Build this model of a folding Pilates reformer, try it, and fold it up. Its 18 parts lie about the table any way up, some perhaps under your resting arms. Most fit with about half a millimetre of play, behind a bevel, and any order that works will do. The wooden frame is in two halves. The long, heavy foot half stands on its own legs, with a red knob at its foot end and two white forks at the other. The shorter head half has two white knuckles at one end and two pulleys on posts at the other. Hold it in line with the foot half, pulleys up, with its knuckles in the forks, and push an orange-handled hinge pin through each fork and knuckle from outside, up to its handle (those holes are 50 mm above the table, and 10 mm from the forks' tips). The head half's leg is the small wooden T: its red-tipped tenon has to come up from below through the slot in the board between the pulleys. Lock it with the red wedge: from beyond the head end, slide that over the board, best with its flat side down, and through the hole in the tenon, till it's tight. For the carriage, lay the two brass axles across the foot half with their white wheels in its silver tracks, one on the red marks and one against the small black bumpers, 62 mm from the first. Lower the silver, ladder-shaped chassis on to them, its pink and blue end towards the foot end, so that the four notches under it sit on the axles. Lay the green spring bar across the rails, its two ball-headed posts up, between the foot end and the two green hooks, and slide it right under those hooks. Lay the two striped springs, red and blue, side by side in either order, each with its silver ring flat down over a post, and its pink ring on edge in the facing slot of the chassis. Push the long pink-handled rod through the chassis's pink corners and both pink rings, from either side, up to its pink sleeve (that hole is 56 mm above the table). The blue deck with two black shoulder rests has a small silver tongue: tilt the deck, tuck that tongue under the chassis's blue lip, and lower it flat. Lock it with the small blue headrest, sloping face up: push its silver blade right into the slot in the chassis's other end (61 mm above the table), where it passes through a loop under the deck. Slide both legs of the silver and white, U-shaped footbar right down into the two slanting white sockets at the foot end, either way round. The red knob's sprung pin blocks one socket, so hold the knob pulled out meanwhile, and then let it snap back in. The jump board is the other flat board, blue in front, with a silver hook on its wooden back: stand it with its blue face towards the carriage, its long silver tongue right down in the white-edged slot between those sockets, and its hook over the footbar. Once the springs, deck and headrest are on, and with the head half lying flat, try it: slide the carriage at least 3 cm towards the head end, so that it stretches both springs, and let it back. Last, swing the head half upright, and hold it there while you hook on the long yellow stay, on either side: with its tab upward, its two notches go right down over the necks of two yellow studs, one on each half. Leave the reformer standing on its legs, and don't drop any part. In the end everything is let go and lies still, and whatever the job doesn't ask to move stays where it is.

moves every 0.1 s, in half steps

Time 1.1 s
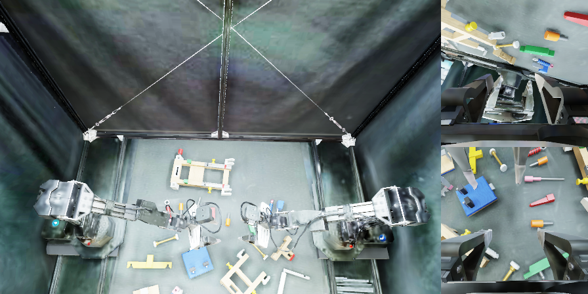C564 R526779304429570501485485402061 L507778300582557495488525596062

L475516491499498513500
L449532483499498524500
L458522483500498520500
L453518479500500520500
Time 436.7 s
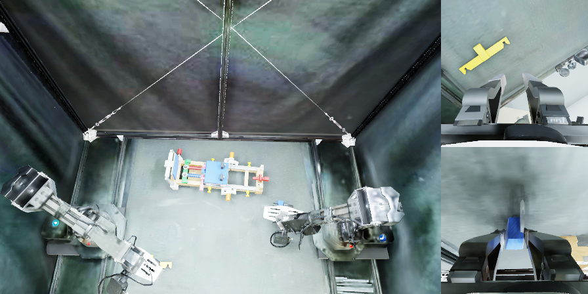C564 R571805333508586550599499485023 L454764270519597489583478449024

R499470499
R496458499
R492450500
R492448500
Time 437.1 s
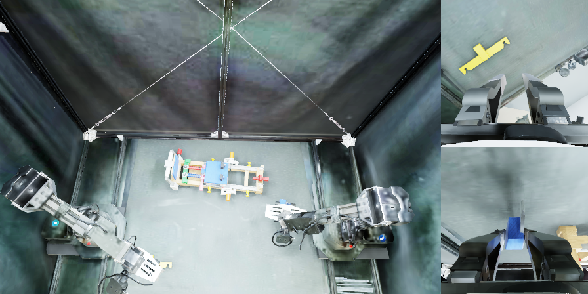C564 R572799333509586550599498485023 L454764270519597489583478449024

R489464500
R490480499
R490490501
R489492500
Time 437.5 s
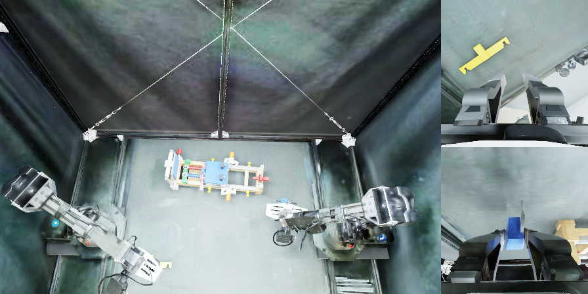C564 R572797333509586550599499485023 L454764270519597489583478449024

R489492500
R489492500
R492494500
R496498501
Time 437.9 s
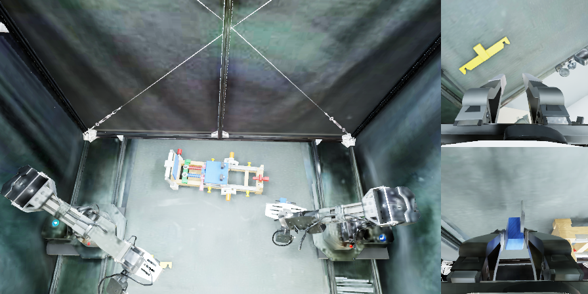C564 R571796333508587550599500485023 L454764270519597489583478449024

hold
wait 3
R516502484489510494490 L511498506499484499500
R530506467476520490490 L525494514497468497500
R534504452467524490490 L534492520494460494500
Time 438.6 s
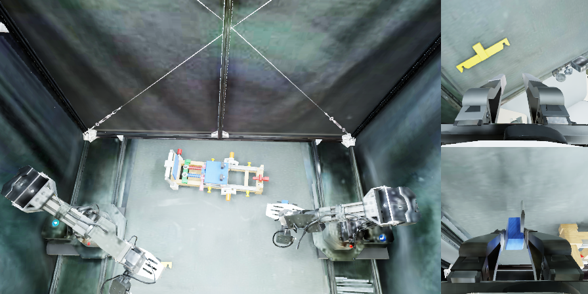C564 R574796330514590541598494480023 L456764271521597490588477459024

R533504445465526490490 L538490521493456493500
R526502438462524490490 L540488523492456494496
R520500435460524491490 L540488523492456494500
R510498431458520494490 L541486524492456494500
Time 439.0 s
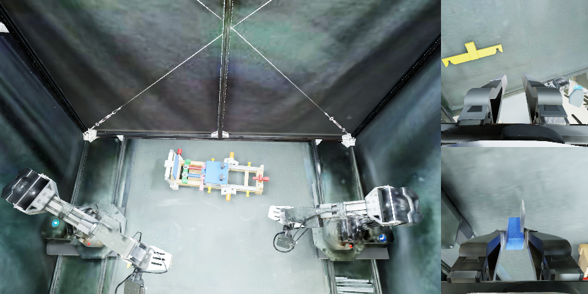C564 R578796319523596517594483470023 L461763274525596492595474485021

R500498429456518499490 L540486523493456493500
R487500428456518501490 L540486525493456493500
R479500428456518504490 L540486525492456492500
R470500428456518507490 L538486527492456492500
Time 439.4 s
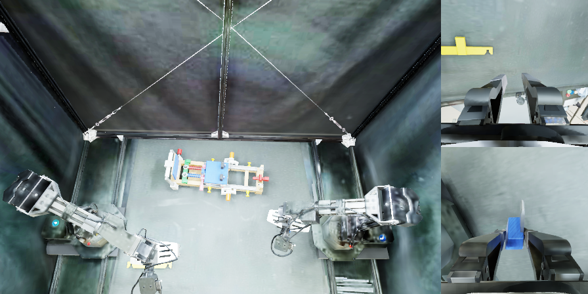C564 R575796307522597490591476467023 L467761278530595495595471513021

R465498431458518508490 L540486528492456492500
R458492435458518511490 L538484527490456490500
R452488438458518511490 L537484528489458492500
R446482443459520513490 L538484530489458489500
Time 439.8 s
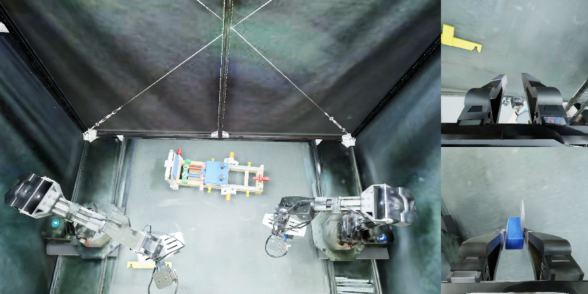C564 R567794295511592461590474465023 L473760283535594499585469542021

R441478446459520516490 L537486531490456490500
R435474452462520518490 L538482530489458489500
R432470455462520518490 L537484531489458489500
R429466463462522521490 L537482534489458489500
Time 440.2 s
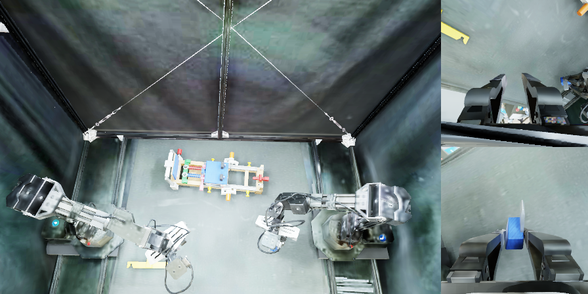C564 R557790289498583444589476462023 L477759287538592502572469562021

R425462470463524523490 L537482534489458489500
R422460479466524525490 L537482534489458489500
R419456484469524525490 L534482534487458487500
R446472491479518516490 L524484524493472490500
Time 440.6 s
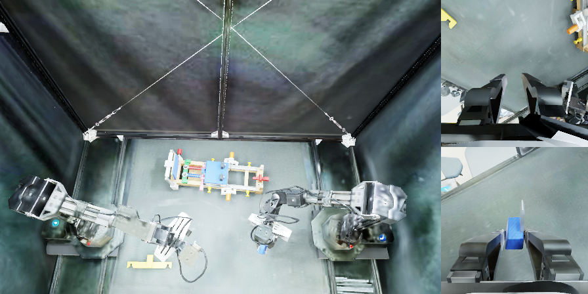C564 R545783285479569431587482455023 L482758292542591506552471580021

R445468499480518517490 L525482525493474490500
R436462504476520521490 L528482528492468489500
R448470504480516517490 L524482524492474489500
R446466508480518517490 L524482527492474489500
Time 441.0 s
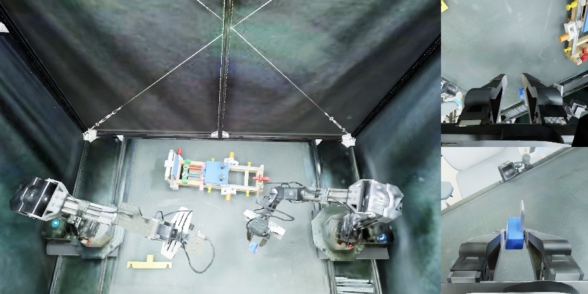C564 R536778286465559427585486449023 L485757295544589508537474589021

R439460513480522520490 L527484530492468489500
R449466514483518517490 L525484525493474490500
R446464520483520520490 L524484527493474490500
R439462527482524521490 L525482531490470487500
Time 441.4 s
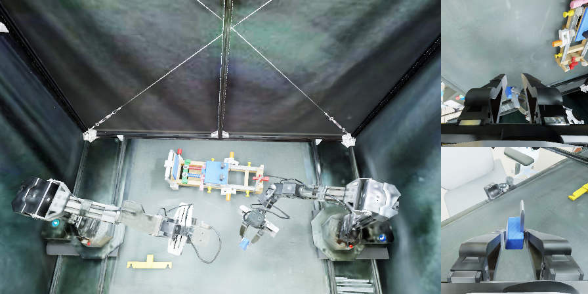C564 R527772289451547427580492441023 L488756299546588511520477595021

R449468523483520517490 L523482528493474487500
R446472531483522517490 L524482530493474487500
R441474540482526518490 L525480531490470487500
R449476537483522514490 L520482528492476489500
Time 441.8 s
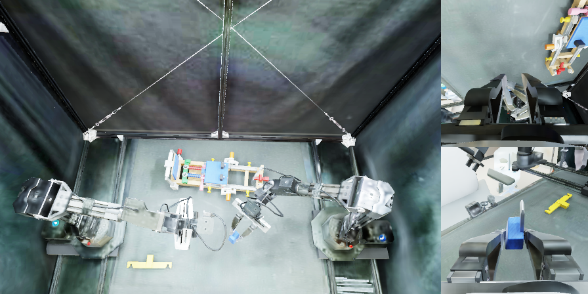C564 R518768294437535430573494432023 L491755303548587514503483598021

R452480542483524514490 L521482530493474487500
R446480551483526517490 L524480533492470486500
R455484545486524514490 L521480530493476487500
R456488549486524514490 L521482533492476489500
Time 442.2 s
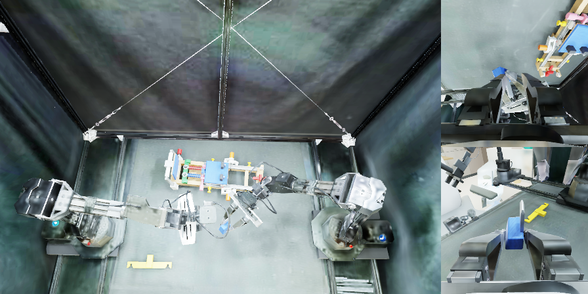C564 R510766302426524438563495423023 L494754306550585517486489598021

R459488552487524513490 L520480531492474489500
R462488555487524513490 L520480531493476487500
R475490537492516508490 L516482524496484490500
R479490530492514508490 L516482524496482490500
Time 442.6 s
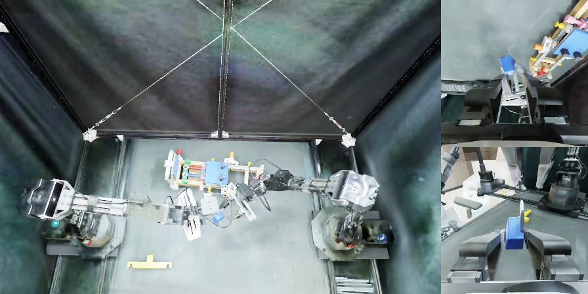C564 R504765310418516446554495416023 L496753310551584519473494596021

R482492530493512507490 L516484527494480489500
R482494530493512507490 L517482528494480489500
R486492525494510506490 L516482527496482490500
R490494516496508504490 L513482524496484490500
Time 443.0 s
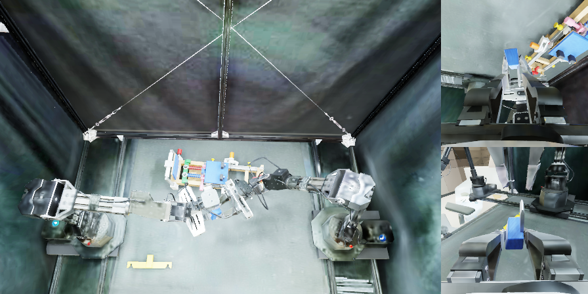C564 R502765314414513450549494413023 L498752313552583522462500593021

R494492508 L513482524496484490500
R497492503 L513482524496486490500
R499494501 L514482525497484489500
R499492501 L514482523497486489500
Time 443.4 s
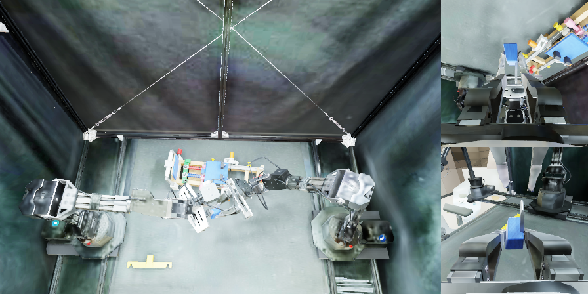C564 R501765314413512451548495413023 L499751315553581523454505589021

R499494501 L510484518500492492500
R499496501 L508486514501496496500
L506486511
L504486510
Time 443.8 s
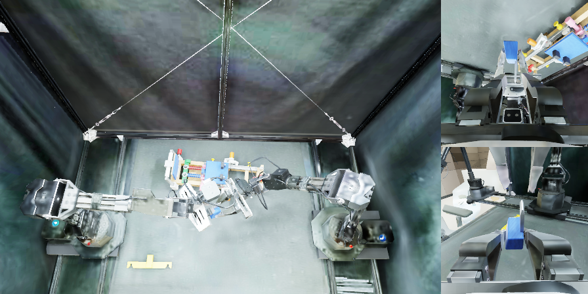C564 R501764314413512452548494412023 L500751316554581524452506588021

L503486508
L504486510
L501490510
L500492506
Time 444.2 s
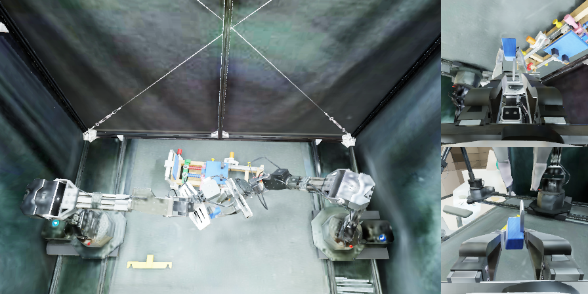C564 R501764314413511452548494412023 L500750317554580525451506587021

L501494501
L500494500
L500494500
hold
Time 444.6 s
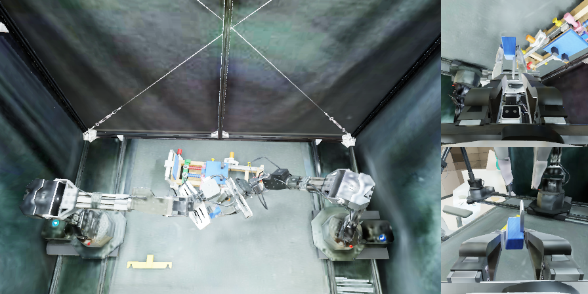C564 R501764314413511452548494412023 L500750317554580525451506587021

hold
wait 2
L506510503
L516520507
L520528508
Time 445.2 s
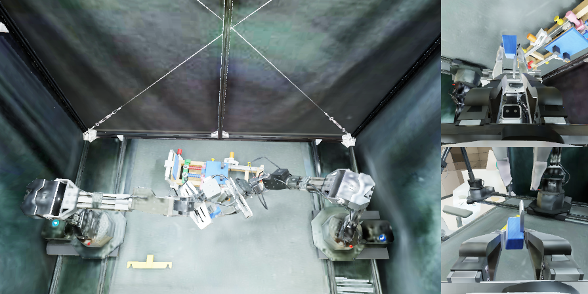C564 R501764314413511452548494412023 L501750318555580525452506587021

L518530510
L517526508
L514524508
L513524507
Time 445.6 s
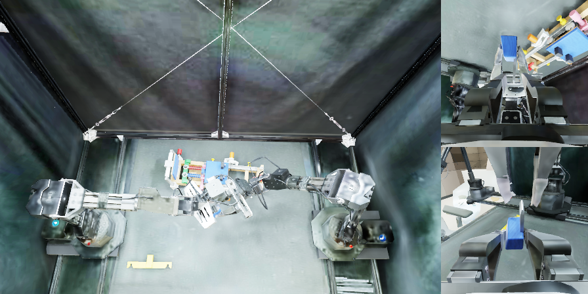C564 R501764314413511452548494412023 L504754319555580525452506587021

L511522506
L510518504
L507518504
L507516504
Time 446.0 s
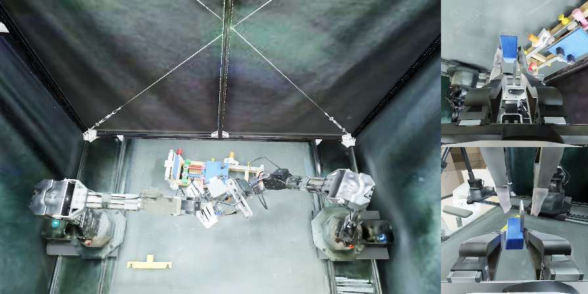C564 R501764314413511452548494412023 L505756319555580525452506587021

L504512504
L501510504
L501510504
L501508501
L501508501
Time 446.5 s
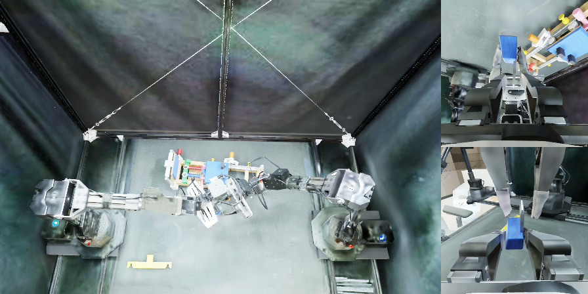C564 R501764314413511452548494412023 L506756320555580525452506587021

L501508501
L500506500501500501479
L500504500501500501479
L500504500500500500492
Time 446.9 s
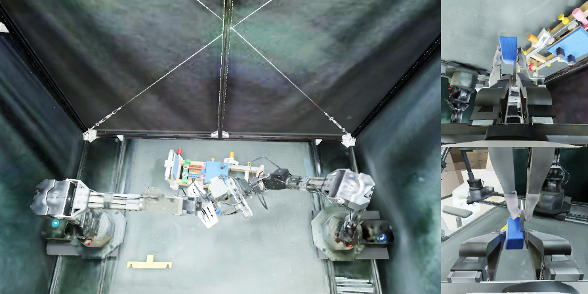C564 R501764315413511452548494412023 L506757320555580525452505587004

R501500496
hold
hold
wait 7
R500500500500500500515
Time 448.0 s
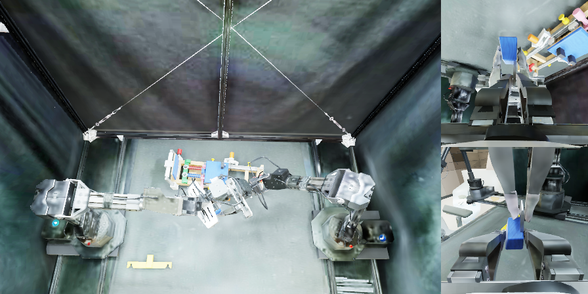C564 R501764315413512452548494412024 L506757320555580525452506587003

R500500500500500500515
R500498500500500500511
hold
hold
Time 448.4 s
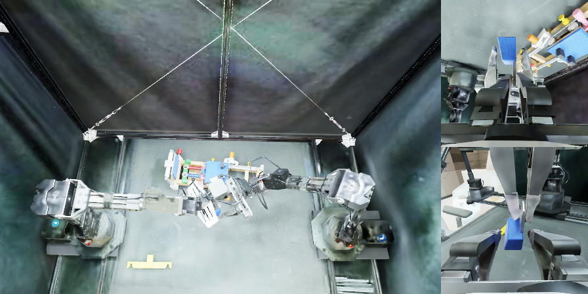C564 R501764315413511452548494412036 L506757320555580525451506587003

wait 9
R511500506
R525500511
R548498520503498500500
R566498530506498497500
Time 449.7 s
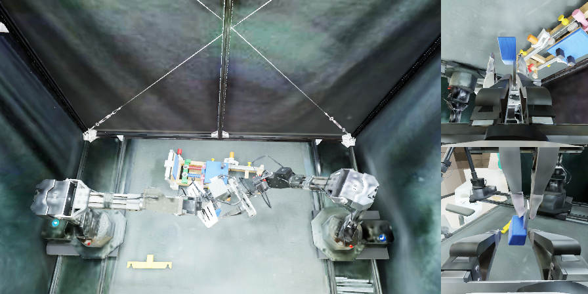C564 R506763316414512450549496413036 L506757320555580525451506587003

R578508513517492497500
R581514493528484497500
R578522476537480497500
R572526470537478497500
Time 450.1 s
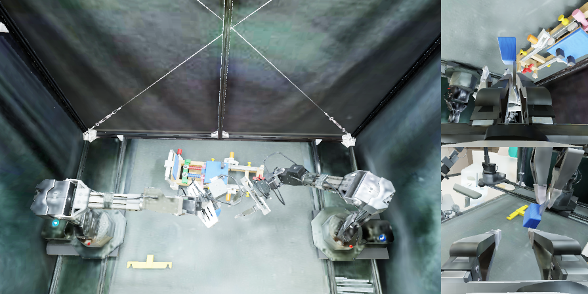C564 R519764314419521445558512419036 L506757320555580525451506587003

R571530472537478497514 L480488500490488499497
R572532473535478496514 L462476499483474497498
R572534479535480496508 L446468497476466496497
R572538479535480496500 L443466497475464494497
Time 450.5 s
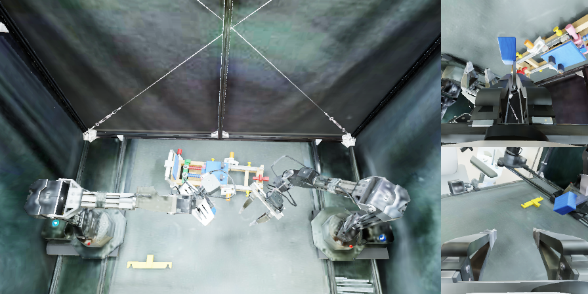C564 R530768309427535441568530433049 L500754320552581525439515578003

R572538482535478496500 L441468497475462494497
R572540482535478496500 L441470494475462497497
R558540493527486487500 L441472494475464497497
R542538500516496479500 L439476496475464497498
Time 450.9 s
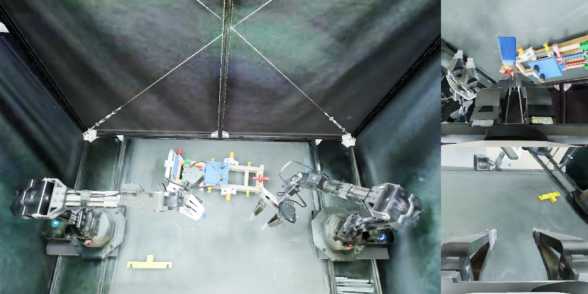C564 R541772306436549441576541450049 L490748318549584524424528559003

R513526510499512470500 L438478494475464497498
R489518514486522469500 L436482496476462499498
R469506517482528470500 L438484494476462499498
R459502516479530470500 L436484493476462499498
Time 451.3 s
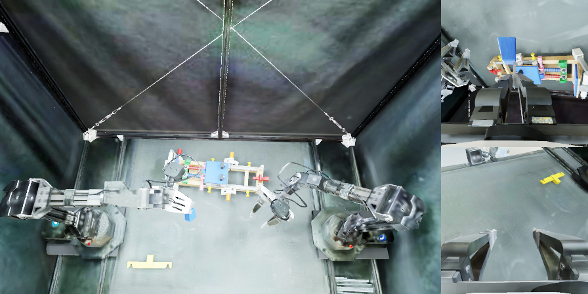C564 R539773309437556447574524437049 L480744317547586522414537536003

R458502517477530472500 L436486490475464500498
R456502516477530475500 L435490491475464500498
R455500517479532476500 L438492491475462500498
R455500514479532476500 L439494493476462501498
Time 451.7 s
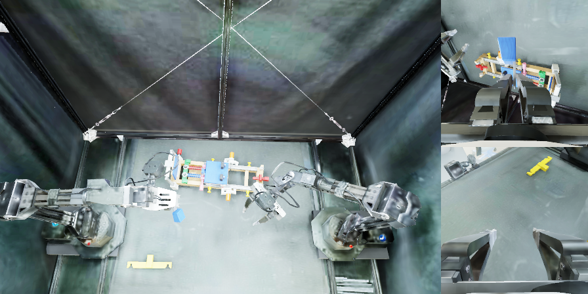C564 R532772312436559452562504422049 L469740315544588519410543510003

R453496513477532477500 L462510499482460499498
R452496511476532479500 L484524504487458499498
R455498508479530482500 L520542511496464496498
R459498507482526484500 L547554513501470493498
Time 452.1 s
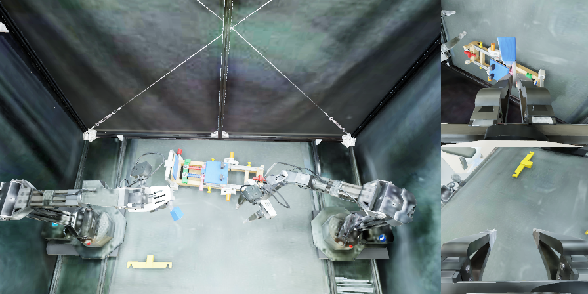C564 R524769313434561456546486412049 L467743317543587523413547484003

R463500506483522486500 L557560514504476493498
R463496508483524489500 L559562509506480492498
R462496507482526487500 L561562504507482490498
R465496507483522489500 L551556500506486492498
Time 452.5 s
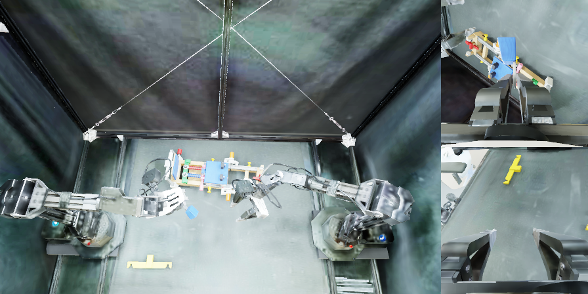C564 R518767314431561460529472408049 L479753318546583532421554472003

R459494504480524489500 L541550496506492494498
R453492507477530489500 L535544496503494494498
R449488503475532489500 L523532497
R449486503475532489500 L511520497
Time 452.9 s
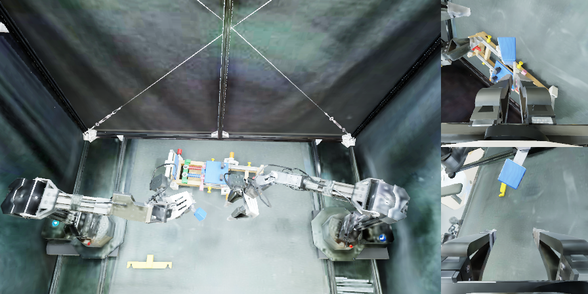C564 R512764315429560464512459410049 L483758318547581534423557471003

R448484501473532490500 L501512499
R448482501475530491500 L500510497
R462492501483520494500 L499510499
R466494500486518494500 L499508499
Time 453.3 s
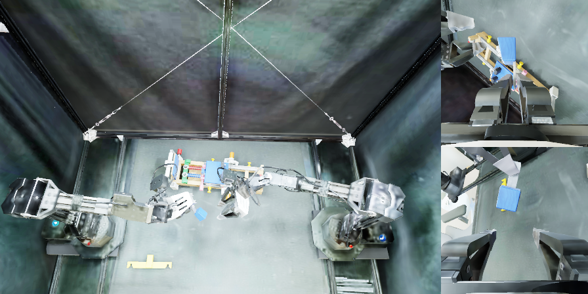C564 R505760314426558467495446416049 L483758318547581534423557471003

R470494501486518494500 L499508499
R470494499487516496500 L499504499
R472496500489514497500
R476500501489512497500
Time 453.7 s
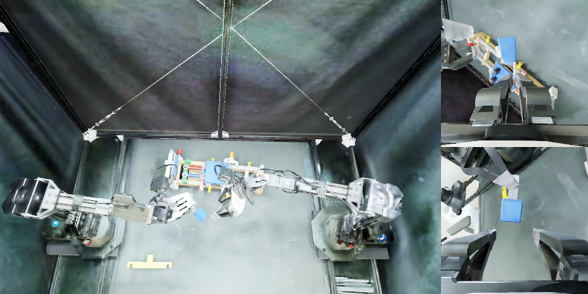C564 R501758314424557469486439422049 L483759318547582534423556471003

R477498503490510499500
R479498501492510497500
R479496501492510497500
R480500500493508499500
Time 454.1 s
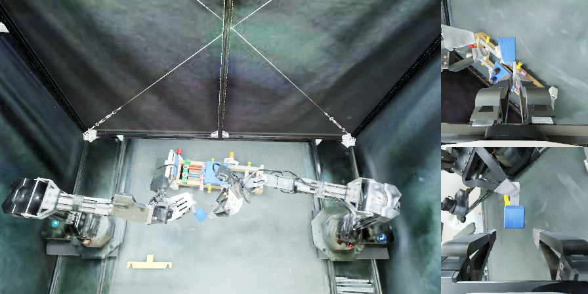C564 R498756314423556470481435427049 L483759318547582534423556471003

R486504500
R489506503
R493508501
R493508501
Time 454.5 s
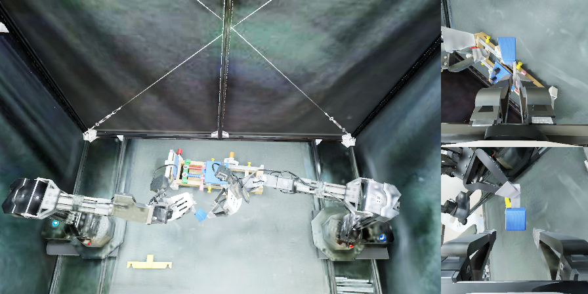C564 R498756314422556471480434427049 L483759318547582534423556471003

R493506501
R494506500
R496504501
hold
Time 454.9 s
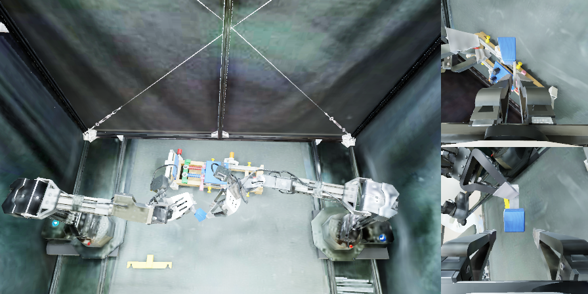C564 R497757314422556471480434428049 L483759318547582534423556471003

hold
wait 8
R492508497
R480512494499498499500
R475514489
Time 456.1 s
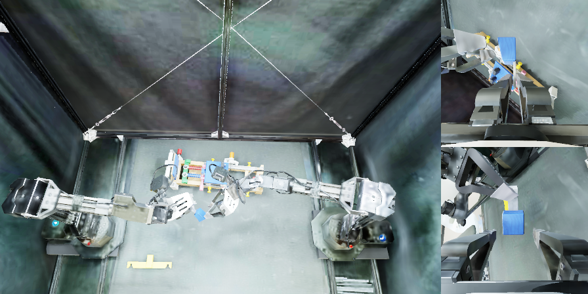C564 R495758314423556471479434428049 L483759318547582534423556471003

R477514489
R482510490
R484508496
R486506494
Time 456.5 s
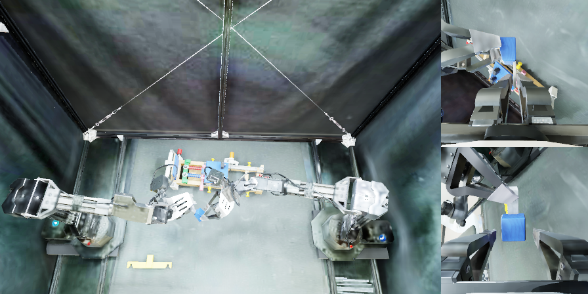C564 R492761312423556470479433429049 L483759318547582534423556471003

R486506494
R489504494
R490502496
R492502497
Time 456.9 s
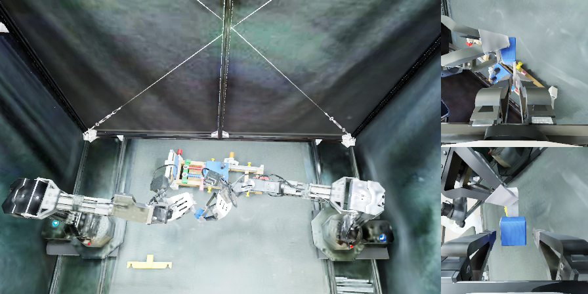C564 R490762312423556470479433429049 L483759318547582534423556471003

R496502499
hold
hold
hold
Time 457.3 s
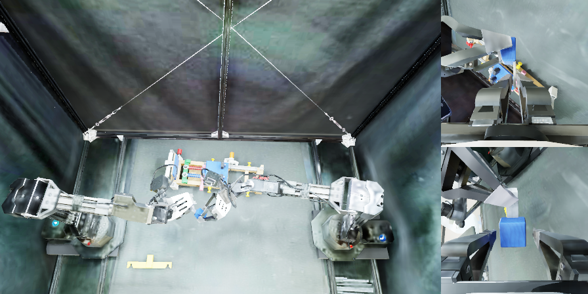C564 R489763311423556470479433429049 L483759318547582534423556471003

hold
hold
R499496501500498500471
R500496500500500500471
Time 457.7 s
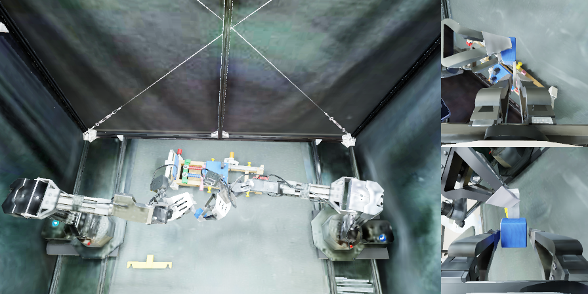C564 R489762311423556470480434428036 L483759318547582534423556471003

R500500500500500500482
R500500500500500500488
R500500500500500500488
R501502501500500500488
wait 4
L500500500500500500516
L500502500500500500516
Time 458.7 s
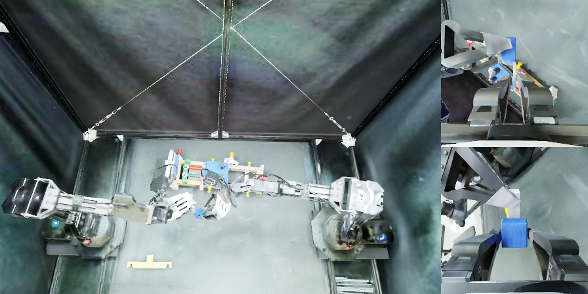C564 R489762311423556470480434428034 L483759318547582534423556471011

L500500500500500500511
hold
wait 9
L496490496
L490482493
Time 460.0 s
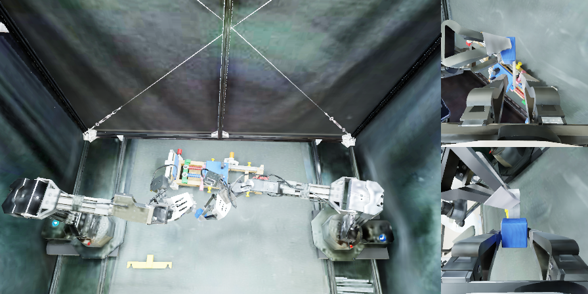C564 R489762311423556470480434428034 L483759318546582534422556471017

L483468489
L482454484
L480452483
L480454483
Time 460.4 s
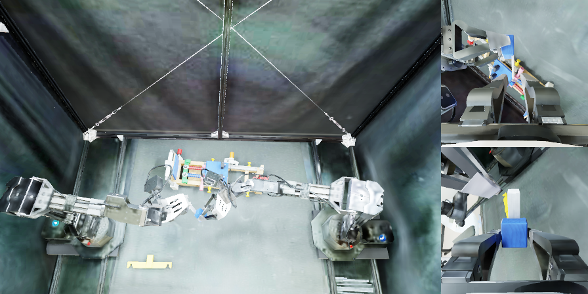C564 R489762311423556470480434428034 L479753315546582534422556471017

L487468490
L497480494
R514514514510492493490 L501488499
R528528528520482486490 L501492499
